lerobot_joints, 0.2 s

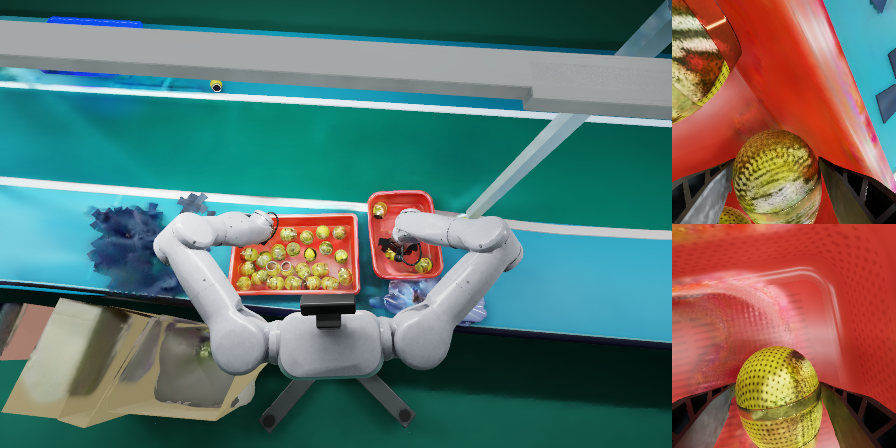R joints 14 -44 -61 -101 -21 -23 29, 319 -236 37, -7 11 -99, 18 98 10, 56. L joints -12 -57 65 -94 64 -32 -30, 422 320 33, 22 33 -92, 54 74 39, 56. Camera -14 -18 1310, 34 0 -94, -3 -100 -1
{"right_j1.pos": 14.0, "right_j2.pos": -43.9, "right_j3.pos": -61.5, "right_j4.pos": -101.2, "right_j5.pos": -20.7, "right_j6.pos": -23.3, "right_j7.pos": 29.0, "right_grip.pos": 67, "left_j1.pos": -11.5, "left_j2.pos": -56.6, "left_j3.pos": 65.4, "left_j4.pos": -93.7, "left_j5.pos": 64.2, "left_j6.pos": -31.6, "left_j7.pos": -29.9, "left_grip.pos": 67}

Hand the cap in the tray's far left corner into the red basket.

{"right_j1.pos": 13.6, "right_j2.pos": -44.3, "right_j3.pos": -61.3, "right_j4.pos": -100.8, "right_j5.pos": -20.6, "right_j6.pos": -23.2, "right_j7.pos": 28.8, "right_grip.pos": 79, "left_j1.pos": -11.1, "left_j2.pos": -56.5, "left_j3.pos": 65.5, "left_j4.pos": -93.7, "left_j5.pos": 64.4, "left_j6.pos": -31.3, "left_j7.pos": -29.9, "left_grip.pos": 30}
